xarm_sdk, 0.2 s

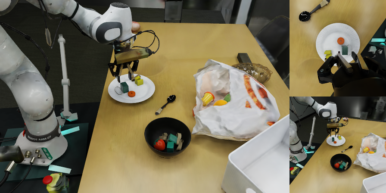R 331 224 73, -1 -1 -100, -95 -30 1, 52. Camera 322 -704 752, 9 76 -65, 99 -11 1
arm.set_servo_cartesian([331.5, 224.5, 73.3, 179.5, -0.5, -72.6])
arm.set_gripper_position(494)

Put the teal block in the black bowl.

arm.set_servo_cartesian([329.4, 225.5, 43.1, 179.8, -0.1, -68.5])
arm.set_gripper_position(496)
